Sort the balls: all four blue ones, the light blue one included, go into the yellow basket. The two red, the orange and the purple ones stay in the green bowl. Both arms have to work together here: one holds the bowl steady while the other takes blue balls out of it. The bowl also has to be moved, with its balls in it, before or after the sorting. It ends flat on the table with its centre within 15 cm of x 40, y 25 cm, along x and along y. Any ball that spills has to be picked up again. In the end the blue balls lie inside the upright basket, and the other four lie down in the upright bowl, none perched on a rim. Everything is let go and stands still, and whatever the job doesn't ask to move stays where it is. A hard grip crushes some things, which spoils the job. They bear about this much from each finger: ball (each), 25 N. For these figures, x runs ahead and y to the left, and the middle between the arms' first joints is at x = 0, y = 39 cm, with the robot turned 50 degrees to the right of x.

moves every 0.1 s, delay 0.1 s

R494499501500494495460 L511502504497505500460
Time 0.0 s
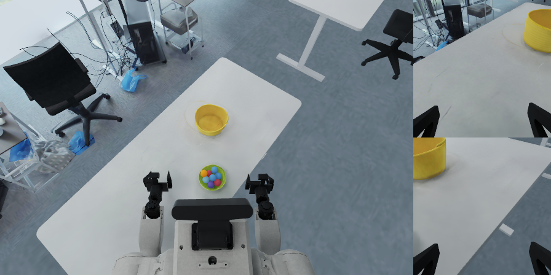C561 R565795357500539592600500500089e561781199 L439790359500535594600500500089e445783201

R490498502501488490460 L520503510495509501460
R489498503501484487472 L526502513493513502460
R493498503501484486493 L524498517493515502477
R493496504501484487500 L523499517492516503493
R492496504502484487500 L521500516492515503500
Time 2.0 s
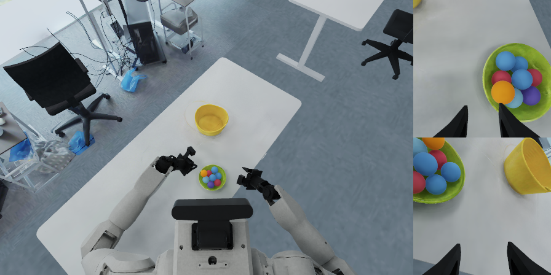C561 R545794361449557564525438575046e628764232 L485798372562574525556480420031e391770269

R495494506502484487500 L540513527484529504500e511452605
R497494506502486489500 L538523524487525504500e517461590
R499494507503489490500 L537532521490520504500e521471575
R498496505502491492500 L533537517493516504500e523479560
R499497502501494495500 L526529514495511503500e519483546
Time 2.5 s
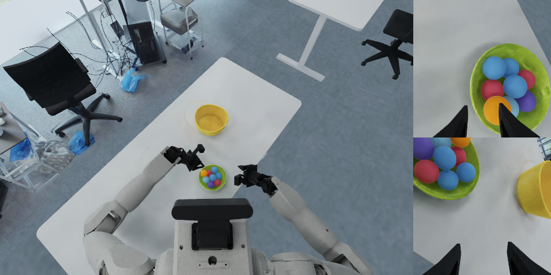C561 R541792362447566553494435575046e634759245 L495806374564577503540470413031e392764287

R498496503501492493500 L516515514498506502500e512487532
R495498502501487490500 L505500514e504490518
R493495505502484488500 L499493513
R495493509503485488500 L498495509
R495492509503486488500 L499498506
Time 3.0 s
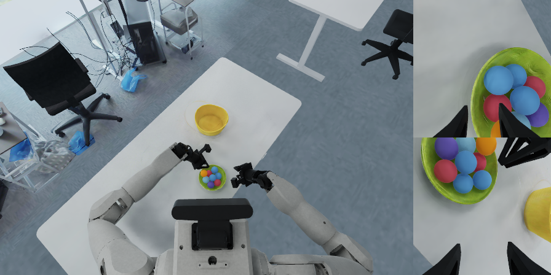C561 R537793361448574542468437571046e635757255 L500812377563578494533466412031e396760298

R494493507502485488500 L500498505e497492507
R492493506502485489500 L500498505e495491508
R493493508502488491500 L498496506
R494493507502491493500 L498495507
R493496504501492494500
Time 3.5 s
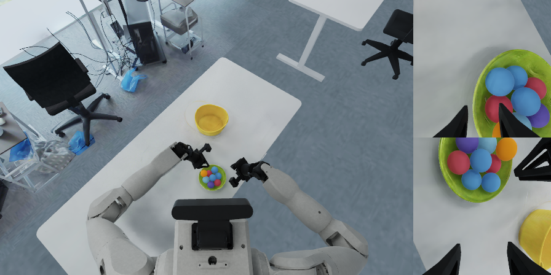C561 R534791363455583533441445559046e634756267 L501811378563578495534467412031e395758299

R494497504501492494500 L501504497
R493496505501492494500 L501502498e494490507
R494495504501493495500 Le493488508
R496496504501496498500 L497496504
R500498502 L498496506
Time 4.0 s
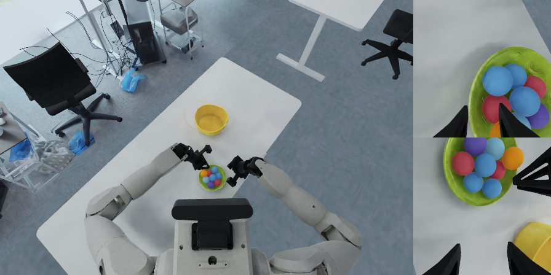C561 R531790364459587528429450550046e631756274 L501812377563578495533467412031e394755301

L501502498
L502504495
L501502498
L500501499
hold
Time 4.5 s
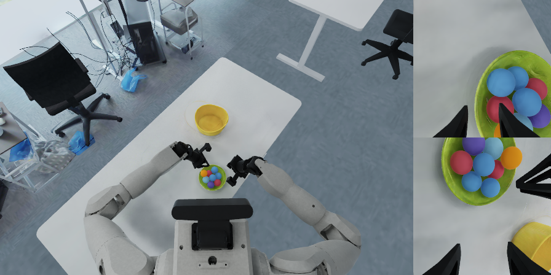C561 R531790365459587528428450549046e630757275 L501811378563578495533468411031e393755302

hold
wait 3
R493501501500498498500 L502504501
R486502502501495496500 L503509501
R481502505501493495500 L504511500
R478500506501492495500 L504512501e503497506
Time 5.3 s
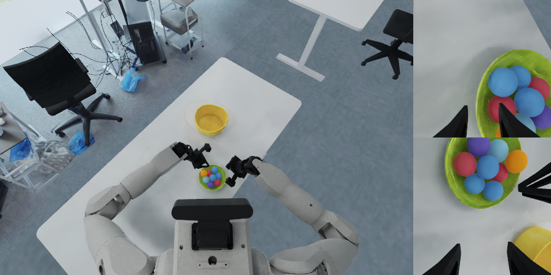C561 R528792364462589526424454546046e628758277 L501813378563578496534468411031e393755302

R481501508501492494500 L506512499e503496507
R482501507501492494500 L505512498
R484504507501492494500 L504505504501500500491
R485505506501492494500 L505505502501501500491
R487508506501492494500 L505505500500501500490
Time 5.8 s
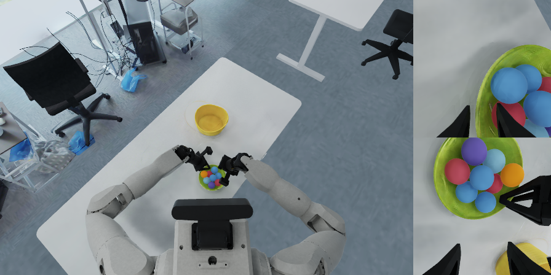C561 R520794366468592521413463533046e620761286 L503819377563578495533467412024e395755303

R488509506501492494500 L504505499500500500495
R490511506501492494500 L502503500500500500492
R490513506501492494500 L502502500500500500495e498493506
R492515506501492494500 L501500501500500500487e497491508
R493515506501493495500 L500498502500500500489
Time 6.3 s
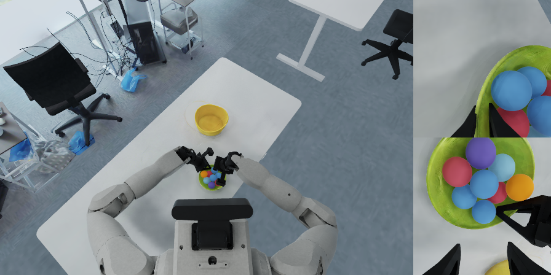C561 R515801368476595518406472519046e614762292 L504822375563578494533467412009e396755304

R495512505501496496500 L499496506502500500493
R496510504 L499498503501500500494
R496508503 L500500500500500500494
R497508502 Le497492506
R497508502 Le497491507
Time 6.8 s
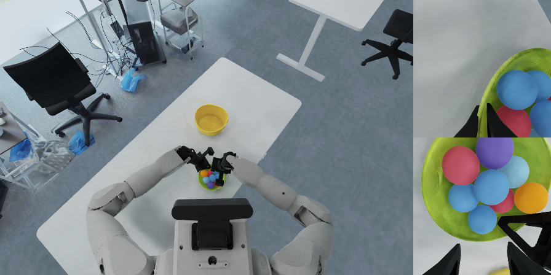C561 R514807370480596518404477514046e611763294 L505821376563578495533467411007e395753305

R497508501 L498498503
R497508501 L498498503
R497507501
R497505500 L501501498
R498503499
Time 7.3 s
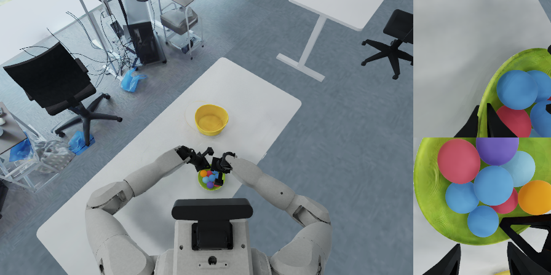C561 R513809371480596519404477514046e609764294 L504821377562578495533468411007e394752306

R498502499
R498501499
R499501499
hold
hold
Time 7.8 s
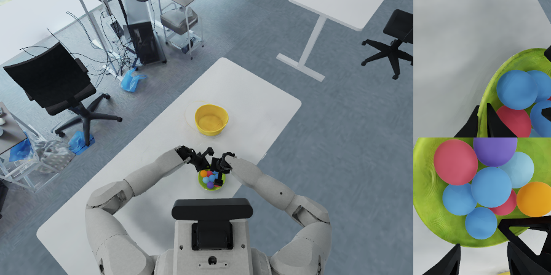C561 R513810371480596518404477514046e609765294 L504821377562578495533468411007e394751306

hold
R498508498499503501500
R497515497498506501500
R497517496498506501500
R497513498499503501500
R498509501
R499508503
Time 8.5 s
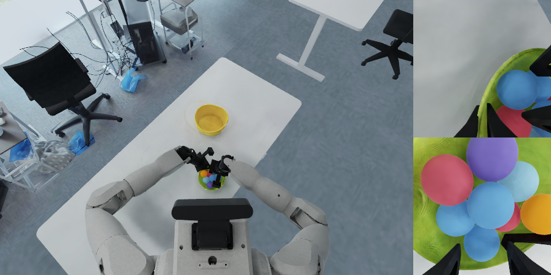C561 R511816370479596518405476520046e607767292 L504821377562578495533468411007e394751306

R499507502
R499507501
R498507502
R499507502
R499504501
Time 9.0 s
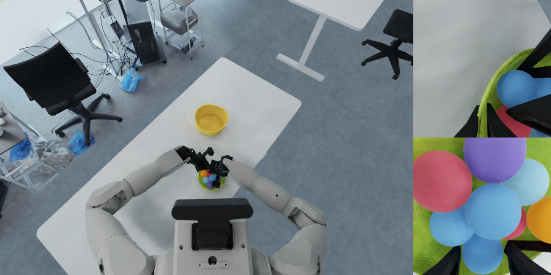C561 R511819371479596518405476520046e606768292 L504821377562578495533468411007e394751306

hold
hold
hold
R500500500500500500495
R500500500500500500495
R500500500500500500492
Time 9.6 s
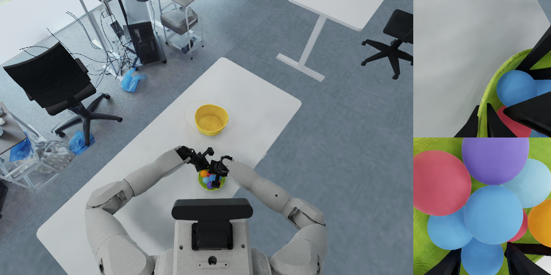C561 R511820371479596518405476521042e606768292 L504821377562578495533468411007e394751306

R500500500500500500492
R500500500500500500492
R500500500500500500493
R500500500500500500495
R500500500500500500495
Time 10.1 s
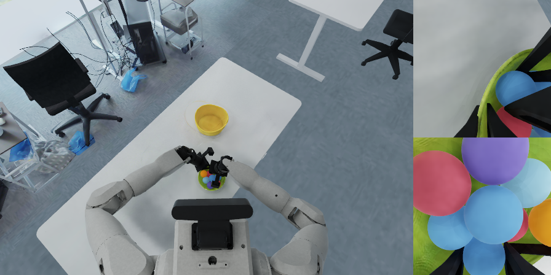C561 R511820371479596518405476521038e606768291 L504821377562578495533468411007e394751306

R502490498500500500506
R504479496
R508465493
R512455494
R517452495
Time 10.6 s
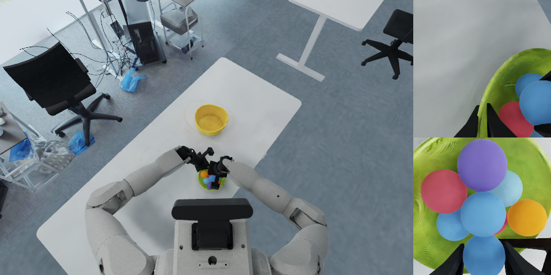C561 R510812367478596516405475519038e607767292 L504821377562578495533468411007e394751306

R515451495
R508469497
R504488501
R503499502
R502501500
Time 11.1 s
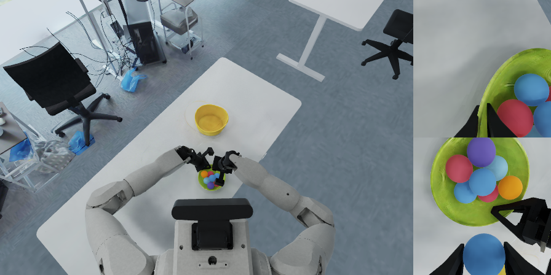C561 R514796366478596518405474519038e612763293 L504821377562578495533468411007e394751306

hold
R502500500
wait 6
R510494509500501500500
R520488519500502501500
R523487528500506503500
R521484537501510505500
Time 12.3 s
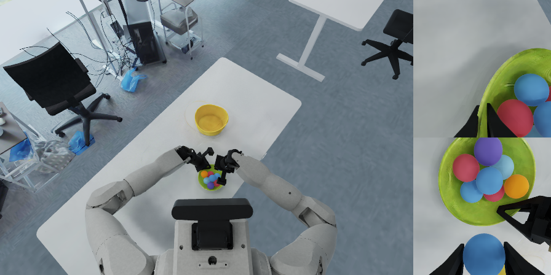C561 R518795369478596516406474522038e614761293 L504821377562578495533468411007e394751306

R514487532501510505500e505490510
R506491532500510506500e498494511
R502492536500512507500
R499495532500511506500
R490494531500511508500
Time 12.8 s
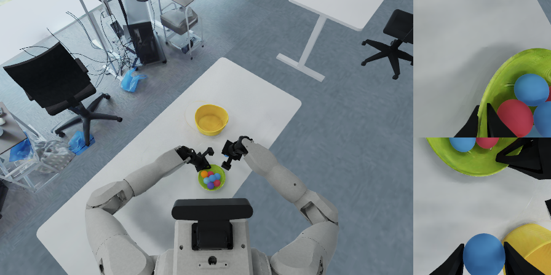C561 R527791386474594521415467541038e614758297 L504821377562578495533468411007e394751306

R485494534500512509500
R488497527500509507500
R487496527500510507500
R486495532500513509500
R489496527500510507500
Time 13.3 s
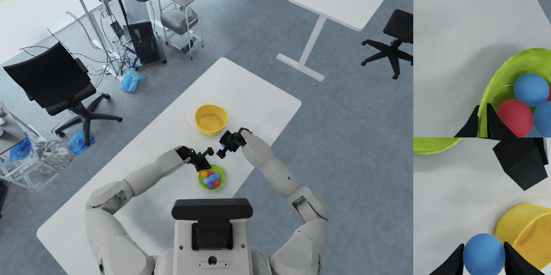C561 R522790400467591526429458557038e606761302 L504821377562578495533468411007e394751306

R486496526500510507500
R485496531500513508500
R487497526501510507500
R486495526501509507500
R486496531500512508500
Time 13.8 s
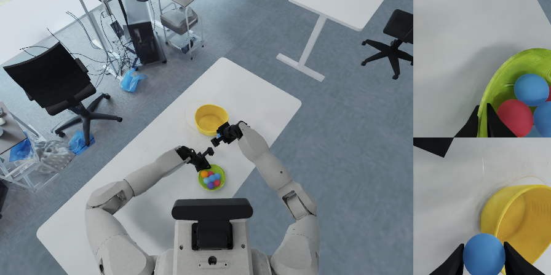C561 R517790413462587532447451570038e596763307 L504821377562578495533468411007e394751306

R490496528500511506500
R485495527501509506500
R485495532501511507500
R487497529500510507500
R486497529500510506500
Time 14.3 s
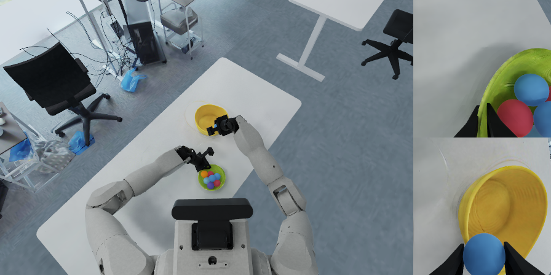C561 R513790427460583539468447579038e586763312 L504821377562578495533468411007e394751306

R485500533500511507500
R484501535500510507500
R482508531500507505500
R482514529501505503500
R483518529501504503500
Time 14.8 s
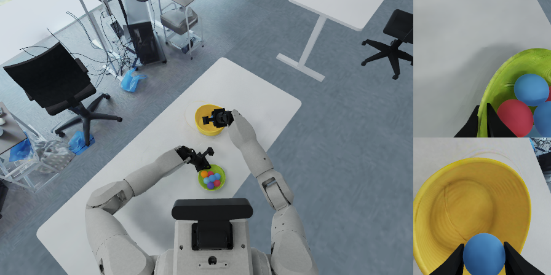C561 R508793442460579546487446583038e573761318 L504821377562578495533468411007e394751306

R488510518
R488513512
R487520513
R491528515
R489519509
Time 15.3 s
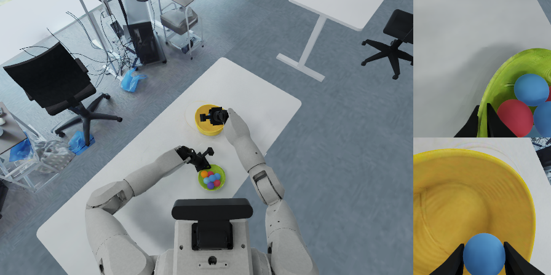C561 R505803452460578548492445583038e563757323 L504821377562578495533468411007e394751306

R488514506
R490511506
R492511506
R493511504
R493508503
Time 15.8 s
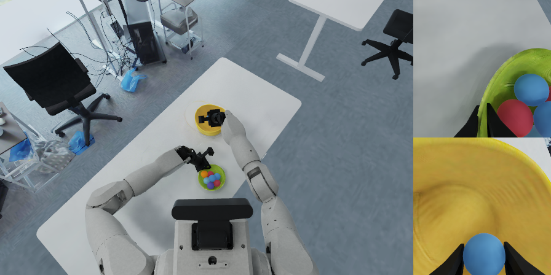C561 R502812454460578547492445583038e557755325 L504821377562578495533468411007e394751306

R493504503
R493503504
R494503504
R493504503
R493503503
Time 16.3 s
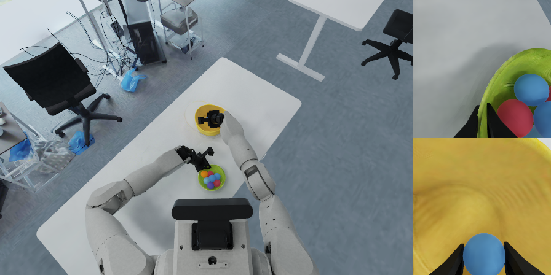C561 R501816455460578547492445583038e553753327 L504821377562578495533468411007e394751306

R494501502
R495498502
R495496502
R496497501
R496497501
R496498501
R496498500
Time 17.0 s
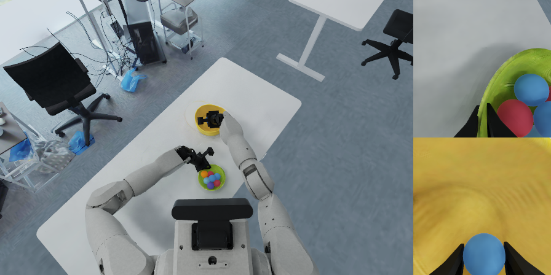C561 R501817456460578547492445583038e552752327 L504821377562578495533468411007e394751306

R496498500
hold
hold
R500498500500500500514
R501496500500500500509
